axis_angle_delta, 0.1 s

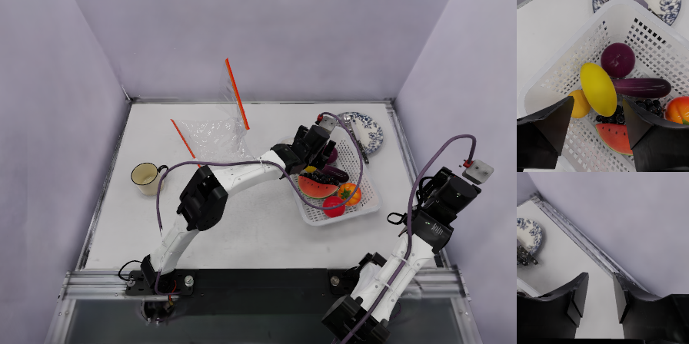R 189 -492 246, 66 -66 -35, -71 -71 0, 34. L 397 -175 137, 73 -42 -55, -53 -85 -5, 71. Camera -170 2 944, 52 1 -86, 0 -100 -1

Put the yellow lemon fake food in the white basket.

right rotation: -0.86 -0.49 0.14 0.1; gripper: 3.4
left position: -2.7 2.8 5.6; rotation: -0.12 0.30 0.95 1.0; gripper: 7.2
